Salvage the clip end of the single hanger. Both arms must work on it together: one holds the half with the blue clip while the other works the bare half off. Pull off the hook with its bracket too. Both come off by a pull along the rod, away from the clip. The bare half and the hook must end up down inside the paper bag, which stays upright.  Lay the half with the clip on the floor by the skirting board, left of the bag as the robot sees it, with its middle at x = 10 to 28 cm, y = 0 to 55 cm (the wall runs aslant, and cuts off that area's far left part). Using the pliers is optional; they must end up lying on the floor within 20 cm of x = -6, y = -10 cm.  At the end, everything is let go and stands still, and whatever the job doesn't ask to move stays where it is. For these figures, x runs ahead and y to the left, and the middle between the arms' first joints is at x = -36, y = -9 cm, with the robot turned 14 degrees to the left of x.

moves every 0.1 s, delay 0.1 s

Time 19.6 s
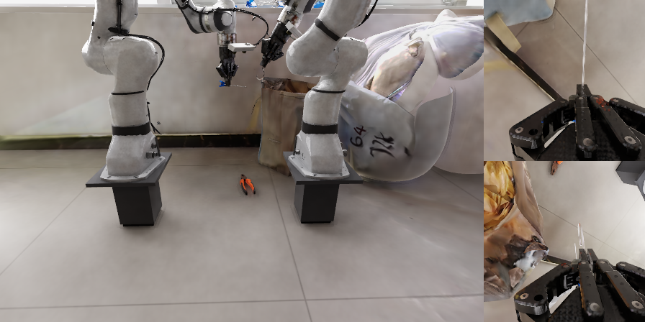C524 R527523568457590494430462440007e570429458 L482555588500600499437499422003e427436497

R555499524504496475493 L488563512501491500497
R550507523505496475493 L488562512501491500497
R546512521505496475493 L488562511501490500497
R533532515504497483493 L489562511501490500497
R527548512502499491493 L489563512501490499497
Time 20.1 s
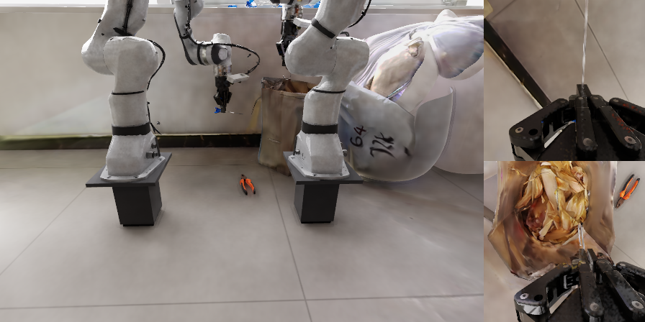C524 R551527578498600500426498433007e565428465 L475588593500600499451499413003e435448513

R517564506 L489563513500490500497
R507567503 L490563512500490500497
R499567500 L492562512500490500497
R500567500 L492563510501491499497
R500565501 L495557507501495500497
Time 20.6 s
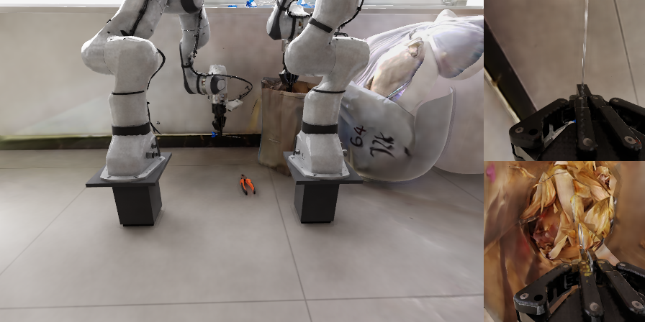C524 R555561580501600500426500433007e562429482 L470622598500600499468499405003e441467528

R501563501 L498551505
R500550501 L502535503
R500539501 L501525503
R500526500 L501516502
R501521500 L501515501
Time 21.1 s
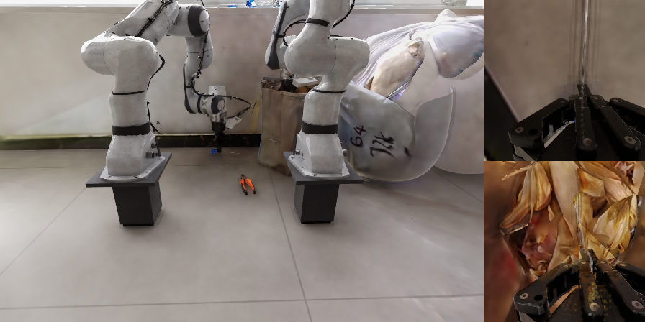C524 R555586580500600500426500433007e559435502 L469640599500600499469499405003e444483536

R501512500500500500533 L501510501500500499523
R500504501500500500533 L501504501500500499523
R500499500500500500532 L500498501500500499521
R501499499499500500522 L500498500500500500511
R501500498499500500512
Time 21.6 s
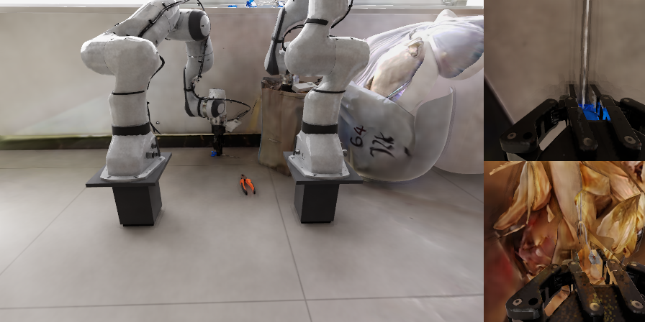C524 R555589580500600500426501433037e558436506 L469642600500600499469500405026e444486537

hold
hold
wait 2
R500490499 L500493500
R500480500 L500486500
R500461499 L500474500
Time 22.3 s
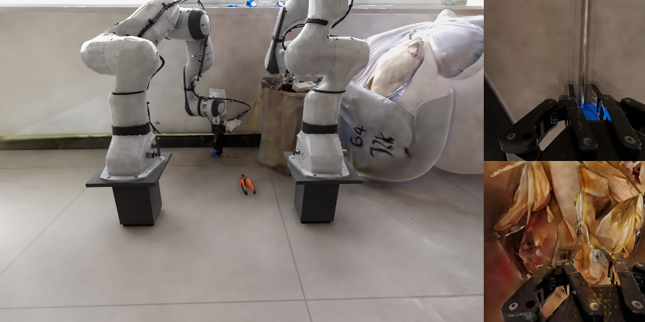C524 R555585580500600500426500433040e559435501 L469640600500600500469500405026e444482535

R501451499 L501468499
R501441498 L505460497500500500506
R501438498 L509456495500500500506
R501437499 L512454494500500500512
R500438500 L513456494500500501506
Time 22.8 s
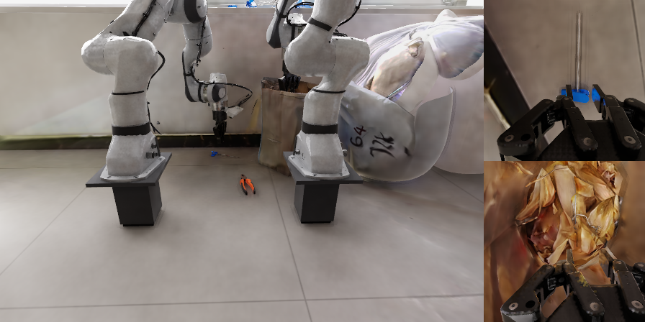C524 R555555580500600500426500433040e562429480 L473619599501600500469500405033e443469529

R500446500 L511465495500500501509
R500451500 L509471496
R500467500 L505481498500500500506
R500478500 L503486499
R499493500 L501494499
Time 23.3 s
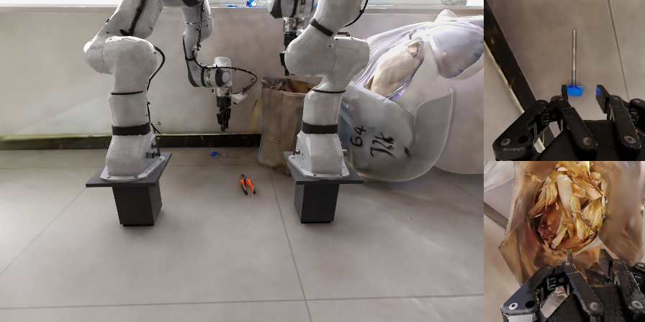C524 R555534580500600500426500433040e564428467 L477605597501600500469500405045e442459522

R500498501
hold
hold
hold
hold
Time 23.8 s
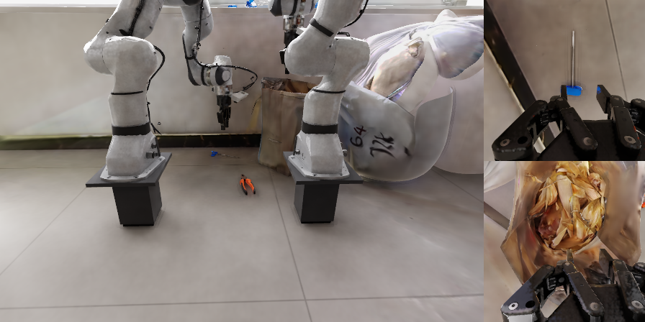C524 R555533580500600500426500433040e564428467 L477605597501600500469500405045e442458521

hold
hold
hold
hold
hold
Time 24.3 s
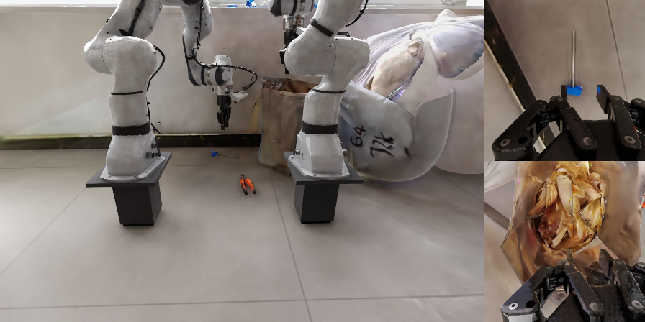C524 R555533580500600500426500433040e564428467 L477605597500600500469500405045e442458521

hold
hold
hold
hold
hold
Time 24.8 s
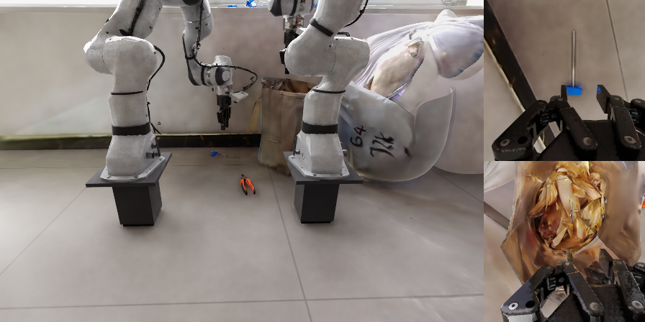C524 R555533580500600500426500433040e564428467 L477605597500600500469500405045e442458521

done
